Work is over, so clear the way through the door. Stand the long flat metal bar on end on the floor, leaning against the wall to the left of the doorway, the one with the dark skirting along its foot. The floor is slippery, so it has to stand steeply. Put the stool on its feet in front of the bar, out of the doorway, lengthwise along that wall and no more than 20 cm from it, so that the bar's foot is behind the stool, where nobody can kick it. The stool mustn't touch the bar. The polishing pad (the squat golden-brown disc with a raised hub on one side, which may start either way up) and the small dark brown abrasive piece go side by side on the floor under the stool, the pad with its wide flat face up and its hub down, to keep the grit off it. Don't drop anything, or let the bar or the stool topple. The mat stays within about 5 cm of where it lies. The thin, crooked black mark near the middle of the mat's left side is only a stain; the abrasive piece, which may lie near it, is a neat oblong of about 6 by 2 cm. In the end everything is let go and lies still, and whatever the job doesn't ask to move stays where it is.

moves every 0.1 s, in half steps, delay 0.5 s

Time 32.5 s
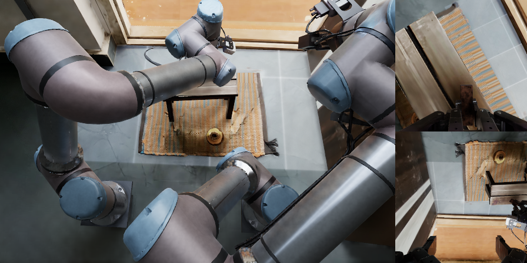C571 R578640356504587549400502505087 L505732399499600498547502588018

L354510493495494502490
L403508492
L447504494
L473504496
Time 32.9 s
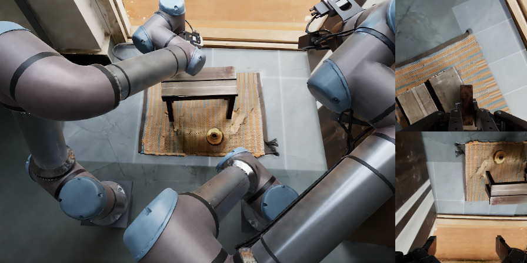C571 R578640356504587549400502505087 L477733403498600495543506590018

L488502496
L495502497
L496502498
hold
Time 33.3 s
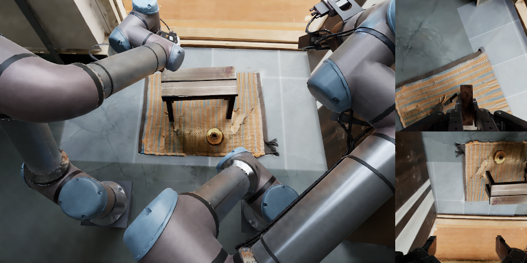C571 R578640356504587549400502505087 L458734402497600492540508591018

hold
hold
hold
hold
